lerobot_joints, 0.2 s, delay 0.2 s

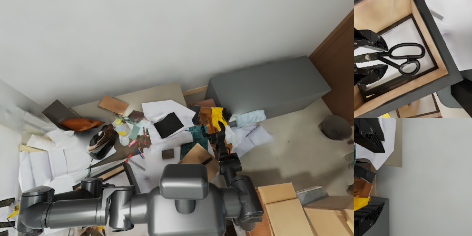R joints 18 -13 2 -108 -9 8 3, 490 -229 246, 96 15 -24, 16 -99 3, 105. L joints -4 104 -75 -129 0 25 -13, 85 450 135, 0 0 -100, -100 6 0, 33. Camera 28 21 1394, 41 -2 -91, -6 -100 -1
{"right_j1.pos": 18.5, "right_j2.pos": -13.1, "right_j3.pos": 2.4, "right_j4.pos": -108.1, "right_j5.pos": -9.1, "right_j6.pos": 7.6, "right_j7.pos": 2.9, "right_grip.pos": 100, "left_j1.pos": -4.3, "left_j2.pos": 103.6, "left_j3.pos": -75.5, "left_j4.pos": -128.8, "left_j5.pos": -0.3, "left_j6.pos": 25.4, "left_j7.pos": -13.2, "left_grip.pos": 31}

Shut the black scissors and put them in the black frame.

{"right_j1.pos": 18.5, "right_j2.pos": -13.1, "right_j3.pos": 2.4, "right_j4.pos": -108.1, "right_j5.pos": -9.1, "right_j6.pos": 7.6, "right_j7.pos": 2.9, "right_grip.pos": 100, "left_j1.pos": -3.6, "left_j2.pos": 93.3, "left_j3.pos": -75.6, "left_j4.pos": -119.0, "left_j5.pos": -0.7, "left_j6.pos": 26.1, "left_j7.pos": -13.1, "left_grip.pos": 17}
